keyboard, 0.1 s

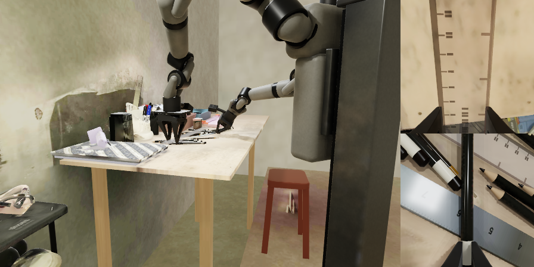R 90 254 1465, -50 77 39, 26 -30 92, 6. L -88 186 932, 1 100 3, 90 1 -44, 28. Camera 268, 0 18 98, 100 0 0

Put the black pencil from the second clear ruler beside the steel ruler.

R> d1 r6 s1 x6 L> x7
